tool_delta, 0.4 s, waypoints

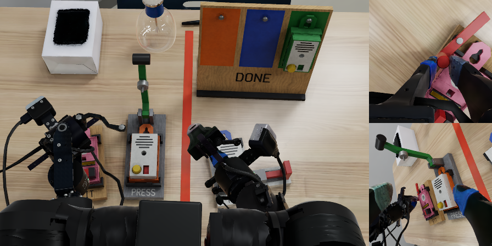R 35 828 351, -41 50 77, 51 82 -26, 71. L -254 960 397, -27 91 31, 75 0 66, 14. Camera 1012, 0 91 42, 100 0 0

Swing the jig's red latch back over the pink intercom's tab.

R500500500500500500501 L504496501494500513486
